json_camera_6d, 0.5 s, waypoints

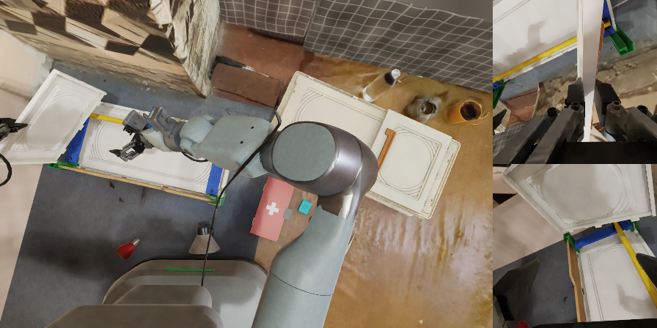R -365 -78 785, -88 -5 48, 29 -85 44, 101. L -590 -105 721, 16 -23 96, -80 -60 -1, 11. Camera 1137, -2 -9 -100
{"right": {"position": [-0.365, -0.078, 0.785], "rotation": [-0.384, -0.528, -0.758, 0.290, -0.848, 0.444], "gripper": 0.101}, "left": {"position": [-0.590, -0.105, 0.721], "rotation": [-0.577, 0.767, 0.279, -0.801, -0.599, -0.010], "gripper": 0.011}}

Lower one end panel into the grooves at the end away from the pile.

{"right": {"position": [-0.457, -0.103, 0.813], "rotation": [-0.324, -0.357, -0.876, 0.309, -0.915, 0.259], "gripper": 0.101}, "left": {"position": [-0.689, -0.136, 0.728], "rotation": [-0.257, 0.947, 0.194, -0.963, -0.268, 0.037], "gripper": 0.000}}
